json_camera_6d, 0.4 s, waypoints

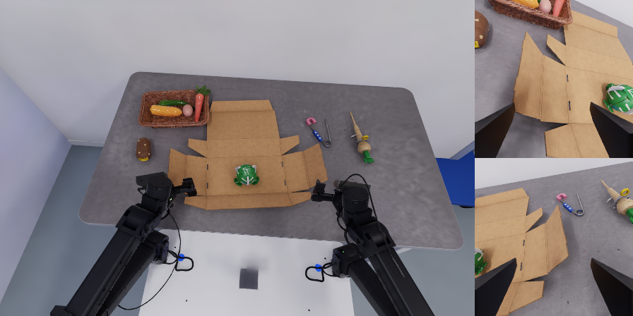R 306 85 883, -6 -48 88, 98 14 14, 88. L -199 83 903, 16 -33 93, 95 -19 -23, 88. Camera 957, 2 -50 -86
{"right": {"position": [0.306, 0.085, 0.883], "rotation": [0.189, -0.867, -0.462, 0.980, 0.139, 0.141], "gripper": 0.088}, "left": {"position": [-0.199, 0.083, 0.903], "rotation": [-0.254, -0.923, -0.288, 0.954, -0.191, -0.231], "gripper": 0.088}}

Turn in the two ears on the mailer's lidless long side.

{"right": {"position": [0.276, 0.098, 0.897], "rotation": [0.012, -0.997, -0.078, 0.999, 0.008, 0.040], "gripper": 0.088}, "left": {"position": [-0.177, 0.105, 0.895], "rotation": [-0.068, -0.995, 0.071, 0.996, -0.071, -0.052], "gripper": 0.088}}
